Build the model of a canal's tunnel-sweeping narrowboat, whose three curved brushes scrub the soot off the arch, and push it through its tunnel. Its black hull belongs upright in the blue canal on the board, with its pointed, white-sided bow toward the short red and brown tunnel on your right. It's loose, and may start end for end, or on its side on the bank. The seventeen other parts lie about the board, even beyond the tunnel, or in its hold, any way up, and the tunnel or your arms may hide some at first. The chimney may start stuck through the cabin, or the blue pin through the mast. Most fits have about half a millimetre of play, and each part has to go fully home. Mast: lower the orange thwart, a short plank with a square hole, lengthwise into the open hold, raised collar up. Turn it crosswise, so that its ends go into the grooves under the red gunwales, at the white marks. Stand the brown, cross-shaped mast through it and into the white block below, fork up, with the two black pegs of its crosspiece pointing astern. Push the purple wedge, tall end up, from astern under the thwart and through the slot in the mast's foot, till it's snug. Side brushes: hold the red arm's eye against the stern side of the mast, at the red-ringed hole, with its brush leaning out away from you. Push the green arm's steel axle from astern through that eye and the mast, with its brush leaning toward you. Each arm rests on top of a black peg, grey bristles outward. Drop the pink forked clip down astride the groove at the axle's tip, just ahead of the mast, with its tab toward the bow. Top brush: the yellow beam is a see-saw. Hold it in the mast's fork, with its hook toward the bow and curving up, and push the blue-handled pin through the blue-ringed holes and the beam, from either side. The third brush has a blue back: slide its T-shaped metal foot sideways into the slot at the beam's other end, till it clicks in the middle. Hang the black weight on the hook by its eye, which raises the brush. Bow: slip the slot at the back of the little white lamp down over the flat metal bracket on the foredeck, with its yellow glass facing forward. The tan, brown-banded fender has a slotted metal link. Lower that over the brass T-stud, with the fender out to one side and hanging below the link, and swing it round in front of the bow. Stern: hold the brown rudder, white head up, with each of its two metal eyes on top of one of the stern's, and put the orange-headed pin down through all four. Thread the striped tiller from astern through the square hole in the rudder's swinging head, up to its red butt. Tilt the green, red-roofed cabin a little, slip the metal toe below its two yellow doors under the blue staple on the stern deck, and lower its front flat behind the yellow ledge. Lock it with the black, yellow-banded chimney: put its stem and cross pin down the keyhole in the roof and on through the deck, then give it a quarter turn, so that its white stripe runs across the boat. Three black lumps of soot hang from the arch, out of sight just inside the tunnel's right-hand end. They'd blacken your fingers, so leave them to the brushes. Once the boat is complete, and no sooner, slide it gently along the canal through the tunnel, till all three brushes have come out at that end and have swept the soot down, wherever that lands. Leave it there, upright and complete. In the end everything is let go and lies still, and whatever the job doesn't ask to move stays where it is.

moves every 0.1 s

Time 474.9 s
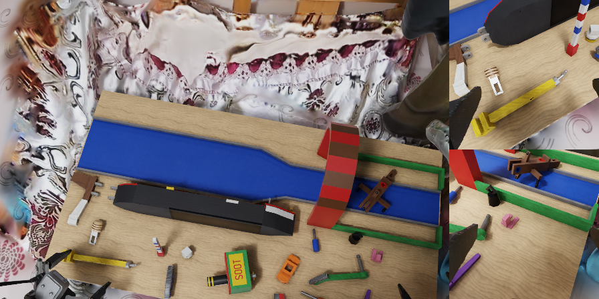C566 R600766300479556580597502524101e586729153 L439768307547562563578503438100e413716168

L510497512500518502490
L512497513500518503490
L513495514501518503485
L514495514500518503490
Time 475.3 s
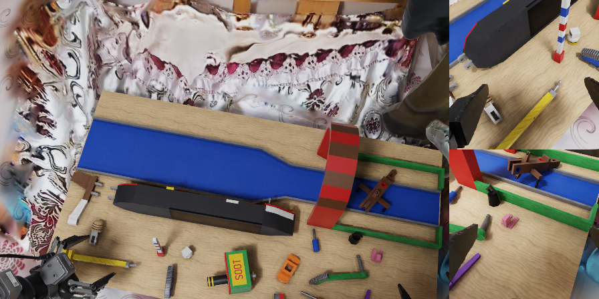C566 R600766300479556580597502524101e586729153 L445766312559564549559506420087e398713183

L515495517500518503484
L517495518500518504489
L519495519500517504482
L521494520500518504487
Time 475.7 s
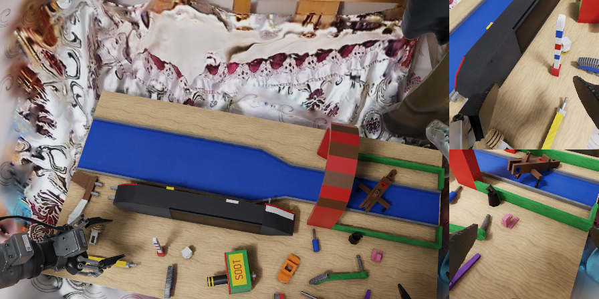C566 R600766300479556580597502524101e586729153 L453763319567567533537509407068e386705204

L522494522500518505486
L519496520500515505492
L511499514499510505495
L504501507499504503500e503517514
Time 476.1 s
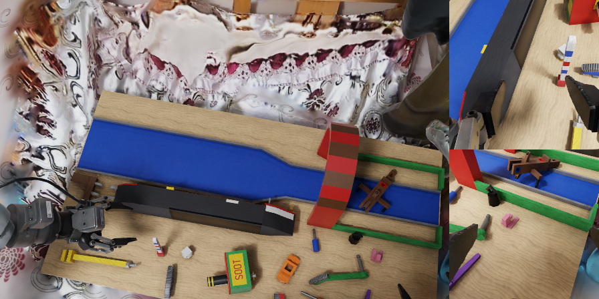C566 R600766300479556580597502524101e586729153 L460762325568571520519509402058e380695226

L514495515500507502500e511542523
L523495520499512504500
L524490523501510503500
L524492522500510503500
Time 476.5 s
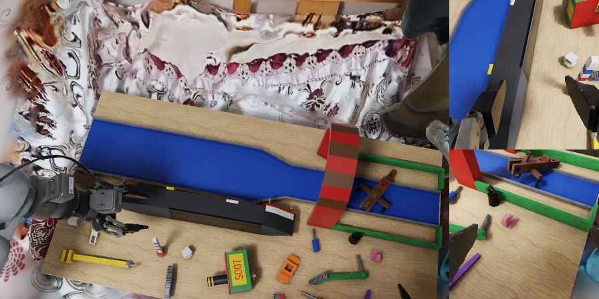C566 R600766300479556580597502524101e586729153 L467761331565575509504508400058e386710238

L525498520498511505500
L526497520499510504500e517505548
L521500515499508504500e511494539
L516507510498506505500
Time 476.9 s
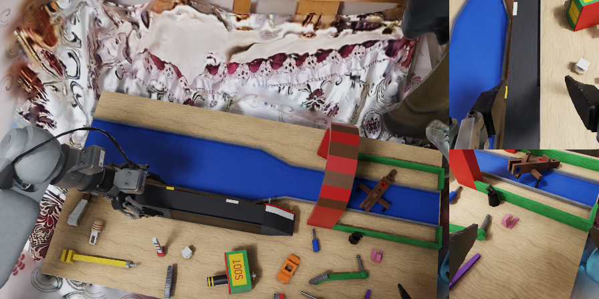C566 R600766300479556580597502524101e586729153 L476762337561580499491506401058e392713255

L516508506497505504500
L513506506498504503500e508492523
L510504506499504503500e504487519
L505504503499503503500
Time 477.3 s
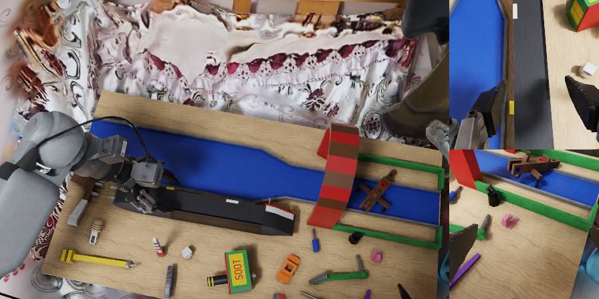C566 R600766300479556580597502524101e586729153 L481764339557582493485502401058e395712263

L504504501
L504505500499501501500e499489507
L504506500e498485508
L501506500499501502500
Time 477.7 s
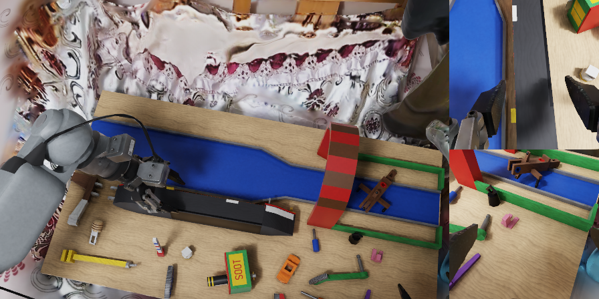C566 R600766300479556580597502524101e586729153 L482766339556582491483501401058e395708266

L502506500
L503504500499501501500
L502502500e499490505
Le497490503
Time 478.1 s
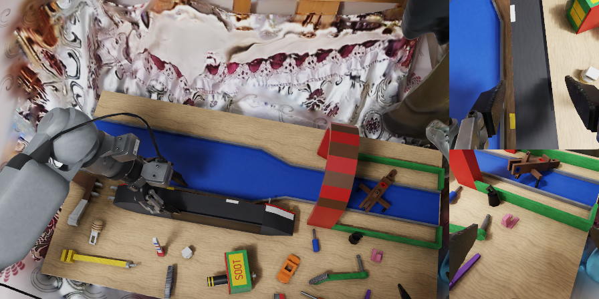C566 R600766300479556580597502524101e586729153 L484767339555583490482500402058e395707267

L497501501
hold
hold
hold
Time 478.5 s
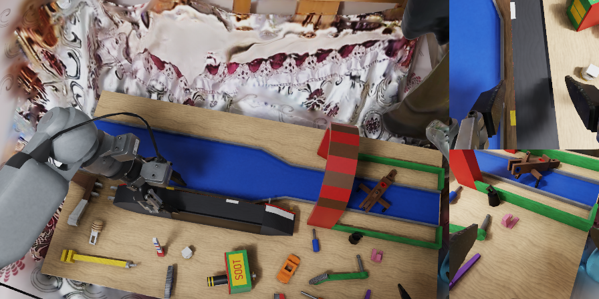C566 R600766300479556580597502524101e586729153 L483767339555583490482500402058e395706268

hold
L503504500
L505508500
L508511499
L508511498e500494503
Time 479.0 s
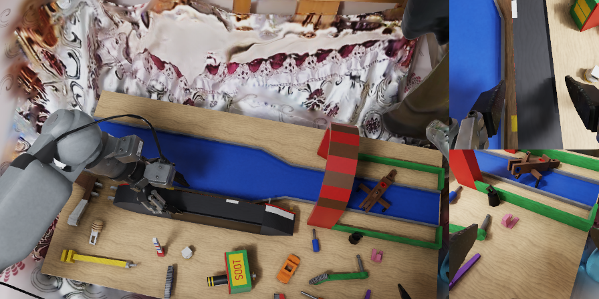C566 R600766300479556580597502524101e586729153 L485770339555583490483500402058e396707268

L507510497e499491503
L503508499
L503504499
L504503499
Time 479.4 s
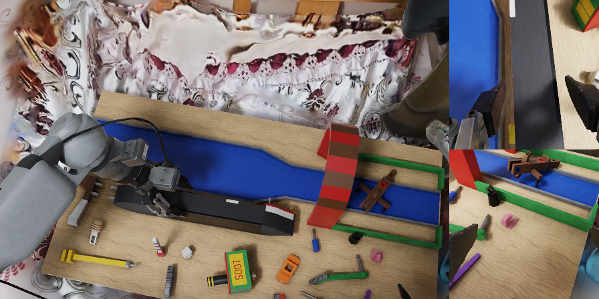C566 R600766300479556580597502524101e586729153 L486772339555583490483500402058e395705269

L505505499
L505506498e500494503
L505506498e499493503
L501503499501500501460
